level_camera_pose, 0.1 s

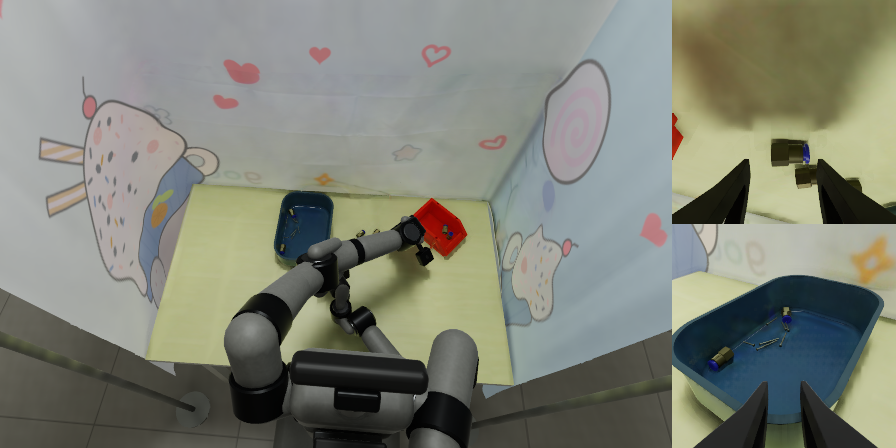R -27 1106 515, -47 18 87, 88 0 47, 20. L 210 1140 595, -19 95 26, -78 2 -62, 41. Camera 1182, 2 87 49, 100 -2 0
R493776379453518587588500547020 L553785399481595526422502438041

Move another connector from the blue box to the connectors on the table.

R493779378453521586588500548020 L548778399480595523424500435042
